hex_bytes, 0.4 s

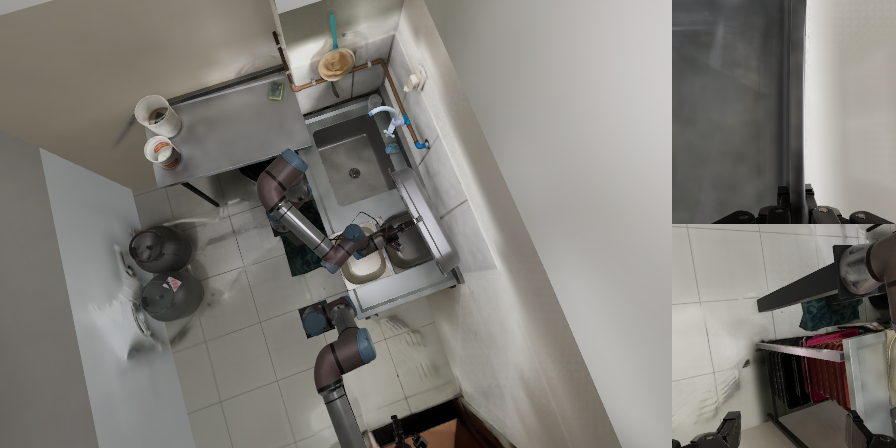R 240 1437 -561, -7 91 42, -15 -42 89, 77. L 357 1353 269, 88 -22 43, -19 -98 -10, 11. Camera 1784, 0 98 18, 100 0 0

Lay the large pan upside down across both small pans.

80080080080080080020075B72383E8287747E3FFF
